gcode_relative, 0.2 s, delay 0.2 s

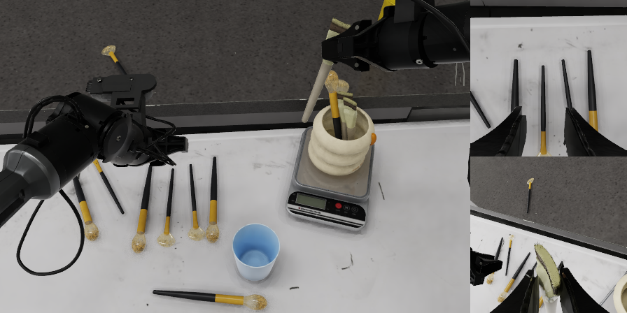R 435 -149 352, 57 60 -56, 47 -80 -37, 16. L 427 112 157, 46 -11 -88, -8 -99 8, 29. Camera 8 -8 717, 59 -2 -81, -4 -100 0

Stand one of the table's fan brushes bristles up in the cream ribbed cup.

T1 G91 G1 X10.0 Y-14.5 Z-5.9 A-4.1 B-1.9 C-0.3 S0.0
T2 G91 G1 X-1.3 Y-13.1 Z-20.4 A1.1 B1.5 C2.5 S30.2
